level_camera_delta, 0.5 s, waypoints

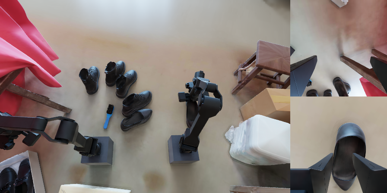R 312 960 469, 4 100 7, 100 -5 7, 31. L -562 759 209, -18 97 19, -84 -25 48, 86. Camera 1085, 1 89 46, 100 -1 0

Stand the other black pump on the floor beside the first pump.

R476484502494498493509 L500500500500500500500
